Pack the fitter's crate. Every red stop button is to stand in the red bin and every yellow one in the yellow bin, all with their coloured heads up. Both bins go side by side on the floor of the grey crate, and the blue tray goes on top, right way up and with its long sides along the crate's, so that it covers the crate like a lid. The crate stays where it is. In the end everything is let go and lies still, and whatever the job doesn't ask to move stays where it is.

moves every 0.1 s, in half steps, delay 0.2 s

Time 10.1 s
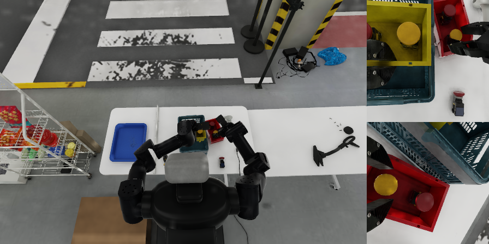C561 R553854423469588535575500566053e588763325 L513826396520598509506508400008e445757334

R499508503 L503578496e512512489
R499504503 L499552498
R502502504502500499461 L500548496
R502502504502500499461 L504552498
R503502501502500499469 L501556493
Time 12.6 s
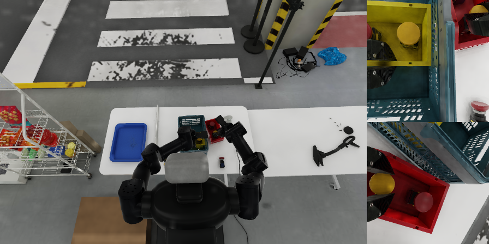C561 R553856424469588536575500566033e586763325 L513857397520598508506507400008e452759332

Le500510491
Le500510491
L499500498500500500514
L499500498500500500511
L499500498500500500509
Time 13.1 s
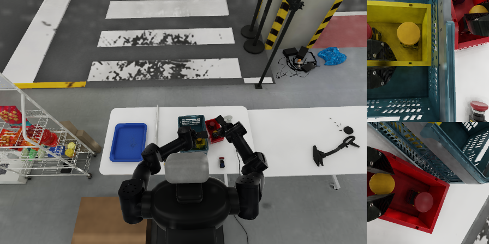C561 R553856424469588536575500566033e586763325 L513857396521598508506507400008e452759332

L496498502
L496476502
L498454501499500498500
L485424519499502489500
L467406532497502486500
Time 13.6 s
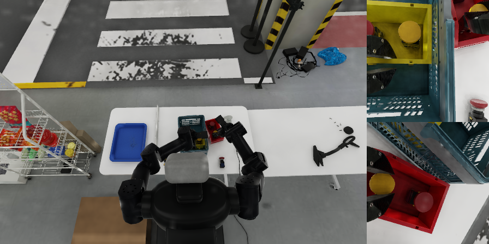C561 R553856424469588536575500566033e586763325 L513855395521598507507506400017e450758332

L432424557497500486536e423460526
L426448567496500484536e438460520
L429486559497498490529
L452512542496498493513
L486514516
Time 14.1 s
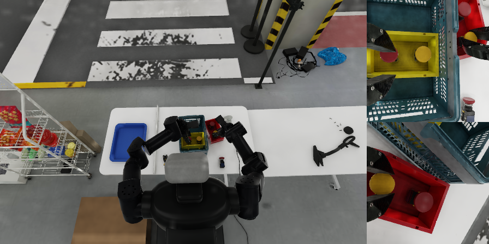C561 R553856424469588536575500566033e586763325 L501839405532595503505501400045e436752336

L493504508
L504496503
L505496502
L504496500
L504498500
hold
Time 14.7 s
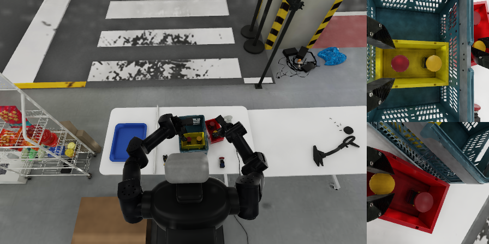C561 R553856424469588536575500566033e586763325 L497842408535594502506500400053e435751337

hold
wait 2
L511518499
L521538498
L521550494
L511552495
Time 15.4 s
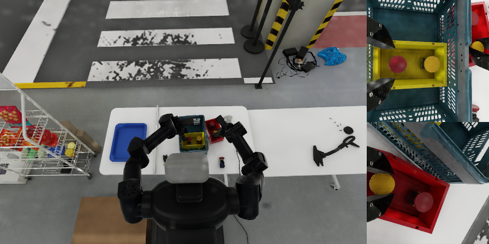C561 R553856424469588536575500566033e586763325 L499843409535594502506500400053e438751337

L505542497
L504534498
L501528497
L498524496
L498518496
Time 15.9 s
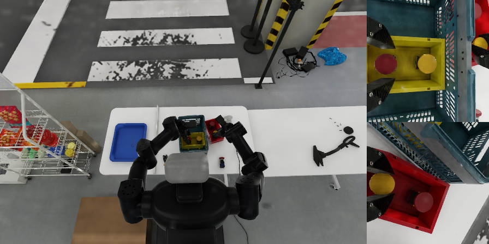C561 R553856424469588536575500566033e586763325 L503852409536593502506500400053e448752337

L499516498
L499512498501500502461
L496508497501500502461
L496504497501500502468
L496504497498500501483
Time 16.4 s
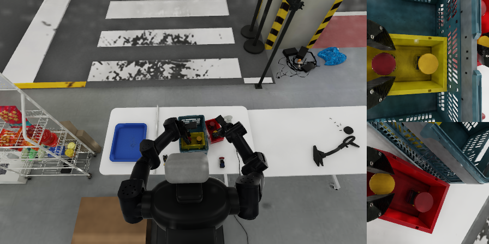C561 R553856424469588536575500566033e586763325 L504855409535594502506500400040e452752336

L495504498498500501483
L494504496499500503483
L495504498
L497504499
L497504499
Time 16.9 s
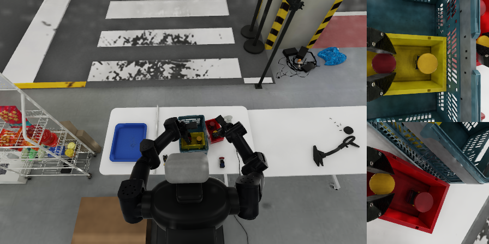C561 R553856424469588536575500566033e586763325 L504855409535594502506500400033e452752337

hold
hold
hold
R500478500 L497476499
R500456500 L497450499
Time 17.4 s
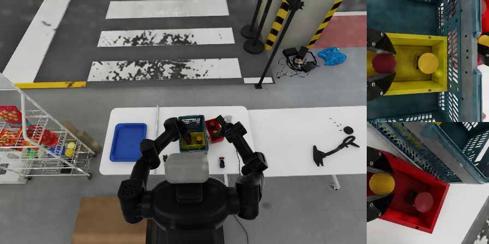C561 R553856424469588536575500566033e586763325 L504855408535594502506500400033e451752337

R498414505 L505406502
R496384509 L518374504503504496490
R493366513 L518358509504504495490
R491364513 L513358507504504495490
R478366509505500502490 L496362505503502496490
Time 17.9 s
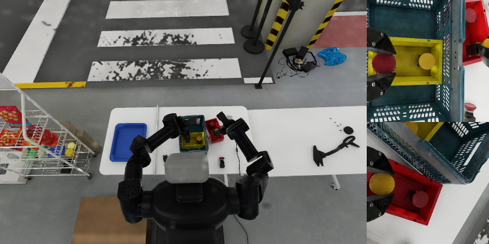C561 R554840422470589534575501566033e592760325 L502838407533594501507499400033e438749339

R465370506 L481366503
R433390500 L446388500
R412408495504502500490 L420408498
R385446486 L394456495
R377470484 L389488494
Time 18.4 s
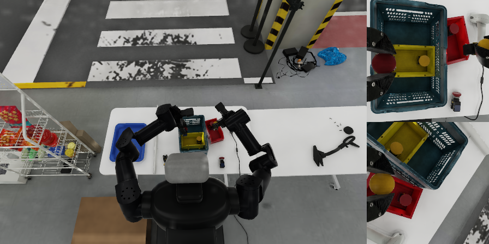C561 R546813421471589535576500564033e593754329 L494809407534594501506499400033e423738340

R389500485 L385520486
R389520485 L387534486
R385542478499500503490 L417528486
R392554477 L442518491
R404570479e449524492 L479504497
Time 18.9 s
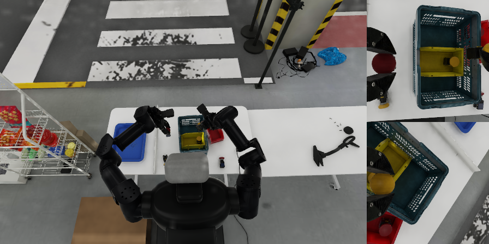C561 R517812416471588537577499564033e580756335 L465811405533594502507500400033e403737331

R412578482e462516495 L493500499
R449574488499502498490 L507494501
R470556493 L507494501
R491528500e503498501 L504496500
R496508500e509494504 L504496500
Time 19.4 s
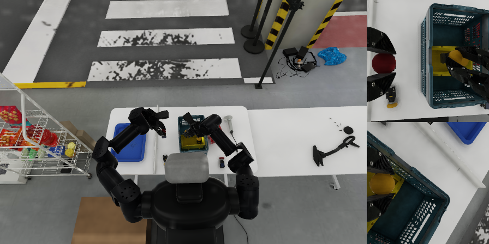C561 R497829412470588536577500564033e568761334 L459812404534594502507499400033e400737328

R502496508
R500494509
R498494505
R498492505
R500494504
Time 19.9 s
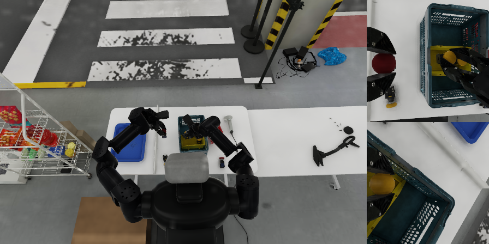C561 R497832411470588536577500564033e568761334 L460812404534594502506500400033e400737328

R499496503
R499496503
hold
hold
hold
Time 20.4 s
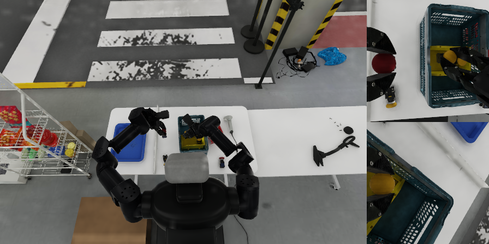C561 R497832412470588536577500563033e568761334 L460812404534594502506500400033e400737328

hold
R500528500
R500556500
R505576493
R504578491
R504566494
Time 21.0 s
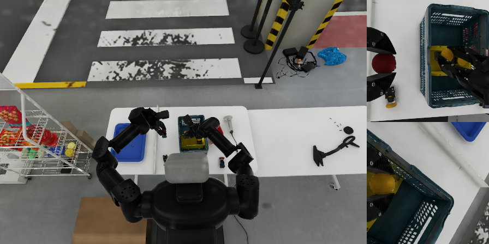C561 R496837413469587538577500563033e568762333 L460812404534594502506500400033e400737328

R501554493
R502542495
R501536493e501498502
R501528493e502496504
R506522499
